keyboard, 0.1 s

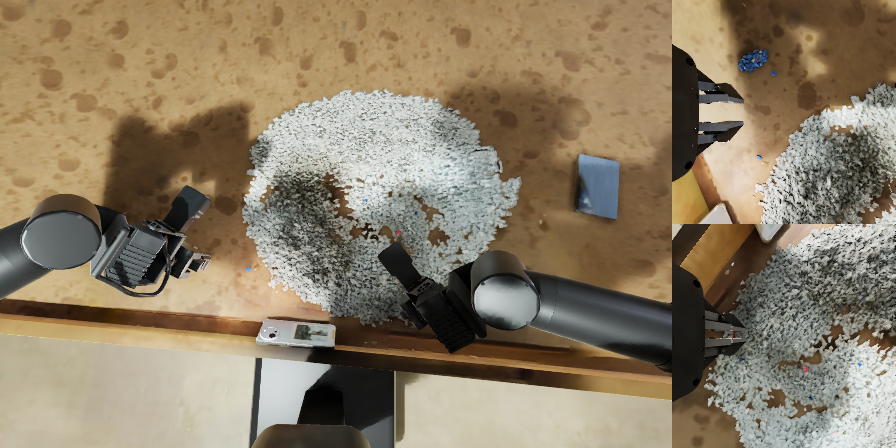R 167 712 -17, 2 99 11, 80 -8 60, 10. L -295 705 66, 3 100 7, 86 1 -51, 29. Camera 762, 1 98 19, 100 -1 0

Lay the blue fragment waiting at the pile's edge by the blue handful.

R> d25 r1 w5 e3 x10 L> d25 f3 s1 e2
